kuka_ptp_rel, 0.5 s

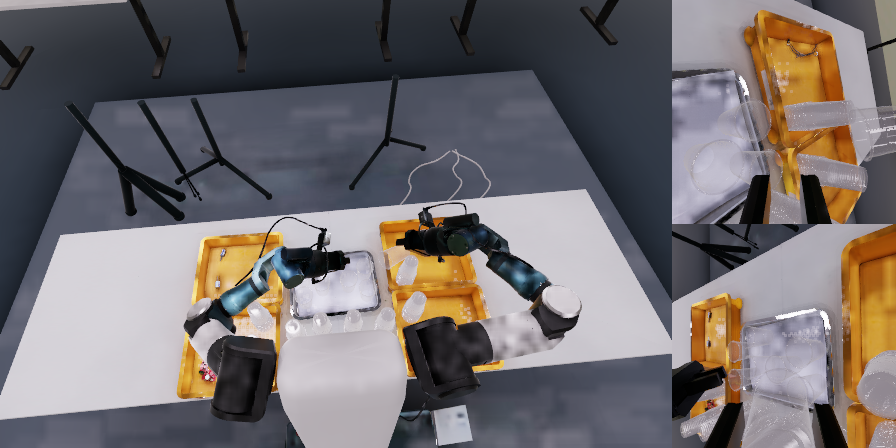R joints -20 -91 5 -116 -109 43 -59, 381 -244 305, 37 57 -73, -4 -78 -62, 46. L joints -54 45 -40 -113 58 50 35, 372 -37 236, 28 -74 -61, -22 -67 71, 19. Camera -145 6 1334, 52 -2 -85, -9 -100 -2

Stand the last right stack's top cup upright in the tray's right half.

R: PTP_REL {A1 9.55, A2 16.23, A3 -7.71, A4 2.26, A5 -11.37, A6 -1.48, A7 -12.41}
R: GRIP(42.7)
L: PTP_REL {A1 7.77, A2 -1.56, A3 4.32, A4 6.92, A5 26.98, A6 -13.73, A7 21.93}
L: GRIP(19.7)
